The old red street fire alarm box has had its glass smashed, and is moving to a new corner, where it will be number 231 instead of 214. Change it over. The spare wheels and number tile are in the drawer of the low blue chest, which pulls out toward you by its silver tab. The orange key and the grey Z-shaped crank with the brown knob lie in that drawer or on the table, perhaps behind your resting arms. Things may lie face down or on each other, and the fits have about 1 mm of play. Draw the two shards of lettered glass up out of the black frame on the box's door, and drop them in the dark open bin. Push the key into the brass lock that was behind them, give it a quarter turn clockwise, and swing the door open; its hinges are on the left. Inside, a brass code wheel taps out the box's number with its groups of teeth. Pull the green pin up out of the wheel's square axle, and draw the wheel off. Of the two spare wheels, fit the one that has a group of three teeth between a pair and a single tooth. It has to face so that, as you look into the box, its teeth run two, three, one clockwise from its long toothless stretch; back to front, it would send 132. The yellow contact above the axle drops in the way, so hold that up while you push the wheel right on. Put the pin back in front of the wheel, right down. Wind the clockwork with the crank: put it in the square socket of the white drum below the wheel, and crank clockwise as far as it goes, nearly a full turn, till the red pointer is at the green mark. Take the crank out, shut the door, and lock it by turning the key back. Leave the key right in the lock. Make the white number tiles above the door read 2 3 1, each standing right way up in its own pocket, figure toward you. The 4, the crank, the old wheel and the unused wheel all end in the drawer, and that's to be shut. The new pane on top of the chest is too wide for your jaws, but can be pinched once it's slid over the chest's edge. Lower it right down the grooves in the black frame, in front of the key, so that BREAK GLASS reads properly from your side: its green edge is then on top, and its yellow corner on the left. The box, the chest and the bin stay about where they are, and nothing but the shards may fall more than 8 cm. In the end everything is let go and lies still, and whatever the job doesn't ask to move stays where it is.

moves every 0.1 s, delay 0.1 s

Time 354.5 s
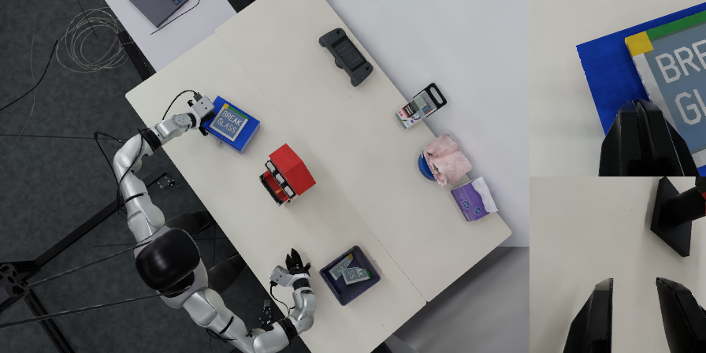C582 R519854242477557579545435561024e497818180 L457857355557571542560499420000e403808306

L500504499
L500504499
L501504500
L501505500
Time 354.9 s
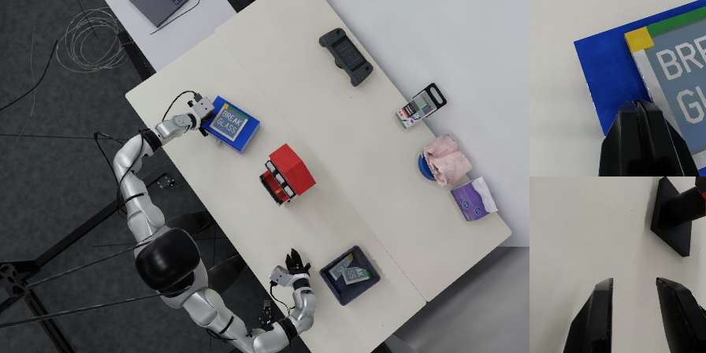C582 R519854242477557579545435561024e497818180 L458858355557571542560499420000e403809306

L500506499
L499507498
L499508498
L499509497
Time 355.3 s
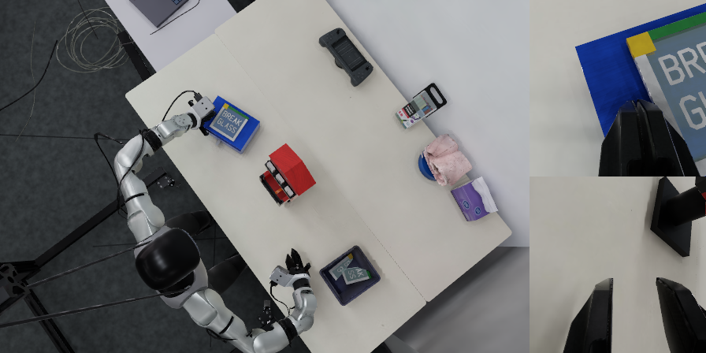C582 R519854242477557579545435561024e497818180 L458858356558569543560500420000e404809306

L500500500500500500500
L500500500
hold
hold
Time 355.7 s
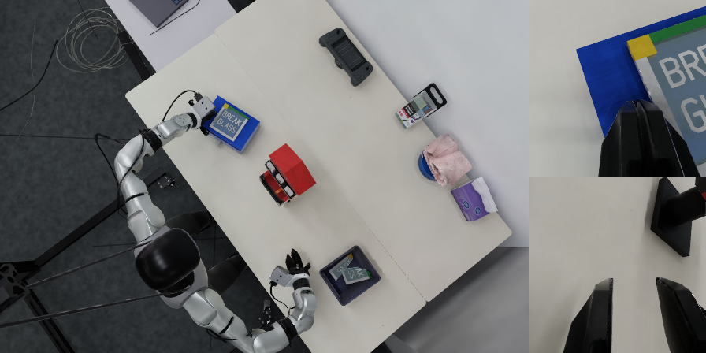C582 R519854242477557579545435561024e497818180 L458858356558569543560500420000e404810306

hold
hold
L502502498
L504502497
L508502494
